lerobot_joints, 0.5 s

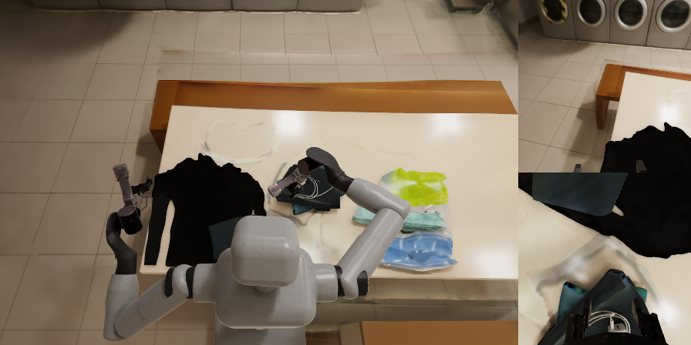R joints 80 43 -93 -91 8 12 67, 432 -115 176, 1 27 -96, 83 53 16, 52. L joints 31 46 -38 -122 -70 47 24, 422 491 291, 82 21 -52, 25 -97 0, 71. Camera -139 27 1406, 47 -2 -88, -1 -100 1
{"right_j1.pos": 80.1, "right_j2.pos": 42.5, "right_j3.pos": -93.2, "right_j4.pos": -91.2, "right_j5.pos": 8.1, "right_j6.pos": 12.0, "right_j7.pos": 67.1, "right_grip.pos": 74, "left_j1.pos": 30.8, "left_j2.pos": 45.9, "left_j3.pos": -38.2, "left_j4.pos": -122.1, "left_j5.pos": -70.5, "left_j6.pos": 47.4, "left_j7.pos": 23.8, "left_grip.pos": 100}

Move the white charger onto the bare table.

{"right_j1.pos": 83.6, "right_j2.pos": 41.0, "right_j3.pos": -98.1, "right_j4.pos": -80.7, "right_j5.pos": 6.8, "right_j6.pos": 1.4, "right_j7.pos": 66.4, "right_grip.pos": 74, "left_j1.pos": 30.8, "left_j2.pos": 45.9, "left_j3.pos": -38.2, "left_j4.pos": -122.1, "left_j5.pos": -70.5, "left_j6.pos": 47.4, "left_j7.pos": 23.8, "left_grip.pos": 100}
